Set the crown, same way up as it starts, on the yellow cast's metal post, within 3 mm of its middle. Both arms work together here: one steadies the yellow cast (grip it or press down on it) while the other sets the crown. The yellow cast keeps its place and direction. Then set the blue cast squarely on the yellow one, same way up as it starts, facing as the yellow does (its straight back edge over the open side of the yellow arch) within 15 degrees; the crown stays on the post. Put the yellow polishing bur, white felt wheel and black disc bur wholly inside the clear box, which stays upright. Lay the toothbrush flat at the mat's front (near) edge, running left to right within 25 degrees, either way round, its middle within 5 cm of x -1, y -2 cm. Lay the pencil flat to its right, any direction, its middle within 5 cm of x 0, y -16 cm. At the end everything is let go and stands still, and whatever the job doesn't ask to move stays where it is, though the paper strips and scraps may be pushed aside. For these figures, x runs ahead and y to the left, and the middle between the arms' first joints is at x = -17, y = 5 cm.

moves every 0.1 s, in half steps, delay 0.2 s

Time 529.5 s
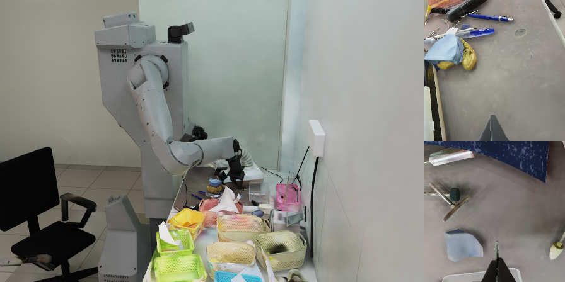C520 R532710668518598495528500596001e465639582 L484702720504542409409538514000e376663785

R568474473503500514499
R543482488503500508499
R537490492502500504499
R536494495502498504499
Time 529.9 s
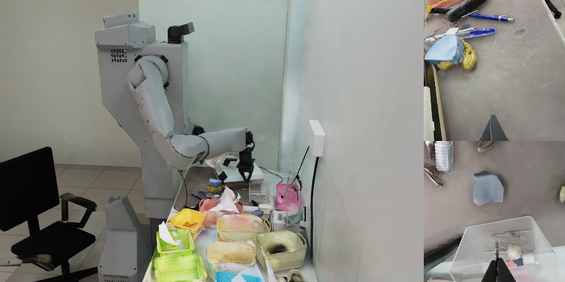C520 R541700662507600497529501596001e469633579 L484702720504542409409538514000e376663785

R537498492503500506499
R535494493
R530492495500500502499
R520494496
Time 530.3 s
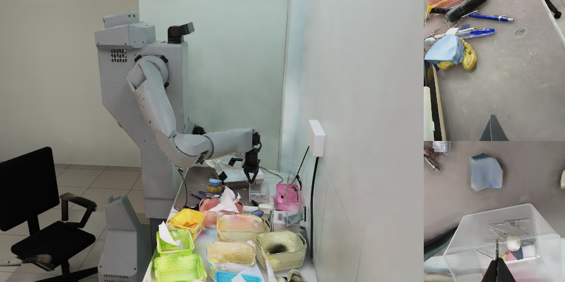C520 R545700661502600499528500596001e472633581 L484702720504542409409538514000e376663785

R518494498
R520494496502500500499
R522494496
R524494496500500502499
